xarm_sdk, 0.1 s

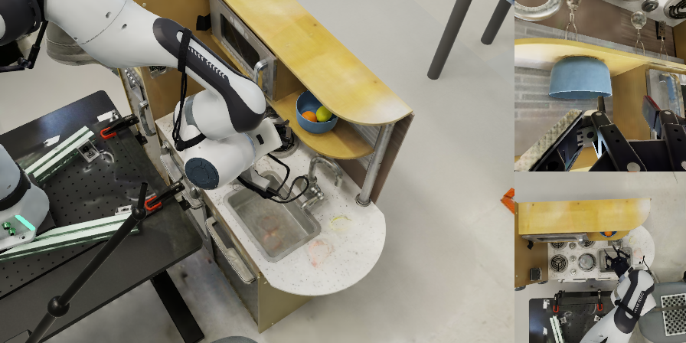R 616 -165 399, 74 43 -51, -50 86 0, 45. Camera 191 -794 1363, 28 46 -84, 86 -51 0
arm.set_servo_cartesian([616.1, -165.3, 399.1, 179.6, 59.3, -150.1])
arm.set_gripper_position(431)

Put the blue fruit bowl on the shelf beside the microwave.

arm.set_servo_cartesian([599.7, -155.0, 408.0, 179.6, 60.4, -147.8])
arm.set_gripper_position(435)
